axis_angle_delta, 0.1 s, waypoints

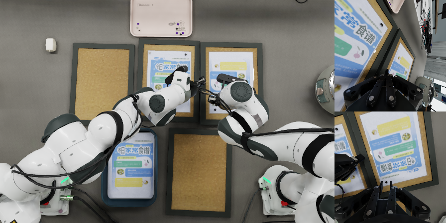R 348 -243 93, 0 -1 -100, -26 -96 1, 26. L 458 -172 55, 38 -59 -71, 39 -60 70, 0. Camera 209 -1 1267, 9 0 -100, 0 -100 0

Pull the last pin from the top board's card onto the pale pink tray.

right position: -1.6 0.9 -1.4; rotation: 0.95 0.30 -0.04 0.7; gripper: 2.6
left position: -0.2 0.2 0.1; rotation: 0.52 -0.61 0.60 0.4; gripper: 0.0
